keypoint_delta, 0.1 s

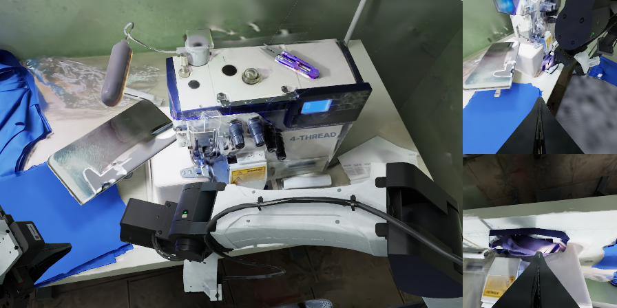R 1 657 241, 6 91 42, -99 9 -5, 0. L -206 559 165, 68 47 57, 64 0 -77, 0. Camera 709, 6 85 52, 100 -8 0

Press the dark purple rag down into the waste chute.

R527454502505502495505502496 L500500500
